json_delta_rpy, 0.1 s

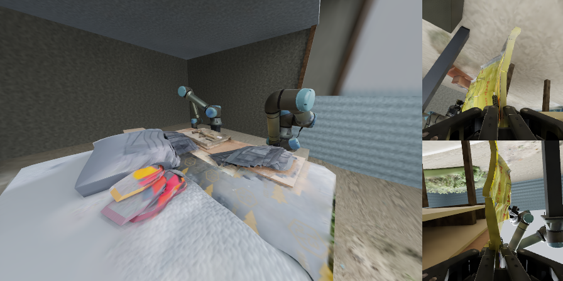R 278 -321 -68, 27 96 0, -96 27 11, 4. L 324 245 -97, 8 -85 -51, 92 27 -30, 4. Camera 1248 538 358, -73 -59 -35, -63 78 1

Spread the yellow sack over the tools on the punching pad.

{"right": {"position": {"x": -8.7, "y": 0.3, "z": -4.7}, "rotation": {"roll": 0.1, "pitch": 0.9, "yaw": 0.4}, "grip": 0.00}, "left": {"position": {"x": -7.5, "y": 1.0, "z": -3.8}, "rotation": {"roll": -0.4, "pitch": -0.8, "yaw": -0.7}, "grip": 0.00}}
